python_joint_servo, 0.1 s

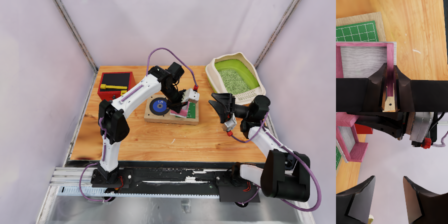R joints -7 70 29 41 -83 -90, 303 -174 254, 23 97 0, 0 0 100, 46. L joints -40 118 116 -72 33 58, 293 -27 173, -19 -56 -80, -97 24 6, 10. Camera -115 11 854, 50 2 -86, 2 -100 -2
right.servo_j([-0.124, 1.219, 0.506, 0.719, -1.454, -1.573])
right.gripper.move(0.046)
left.servo_j([-0.695, 2.067, 2.023, -1.261, 0.581, 1.018])
left.gripper.move(0.010)

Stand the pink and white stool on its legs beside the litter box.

right.servo_j([-0.010, 1.485, 0.371, 1.109, -1.323, -1.565])
left.servo_j([-0.684, 2.047, 2.042, -1.268, 0.618, 1.040])
left.gripper.move(0.000)
